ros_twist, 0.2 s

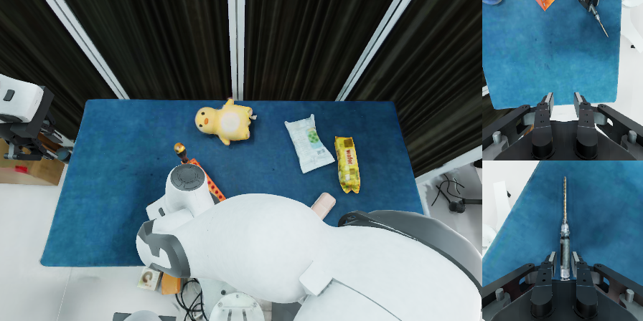R 312 186 23, -15 21 -97, 82 57 0, 23. L 422 437 309, -1 0 -100, -100 0 1, 32. Camera 197 5 833, 39 1 -92, 6 -100 2

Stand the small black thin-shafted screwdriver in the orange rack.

right_twist: {linear: {x: 0.001, y: 0.000, z: 0.002}, angular: {x: 0.01, y: 0.01, z: 0.00}}
right_gripper: {position: 0.000}
left_twist: {linear: {x: 0.000, y: 0.000, z: 0.000}, angular: {x: 0.00, y: 0.00, z: 0.00}}
left_gripper: {position: 0.031}
